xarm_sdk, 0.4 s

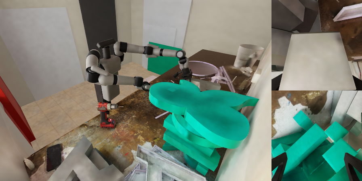R 569 -42 217, 69 20 -70, 43 67 61, 89. L 622 315 227, 46 9 -88, -14 99 3, 49. Camera 793 -752 804, -47 68 -56, 83 56 0
right.set_servo_cartesian([568.8, -41.6, 217.0, 138.7, 22.1, 129.2])
right.set_gripper_position(843)
left.set_servo_cartesian([622.1, 314.8, 226.7, 178.0, 28.1, -172.7])
left.set_gripper_position(466)

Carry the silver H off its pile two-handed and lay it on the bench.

right.set_servo_cartesian([578.4, 5.4, 246.3, 150.2, 30.8, 146.8])
right.set_gripper_position(850)
left.set_servo_cartesian([622.1, 314.9, 226.7, 178.1, 28.1, -172.7])
left.set_gripper_position(63)
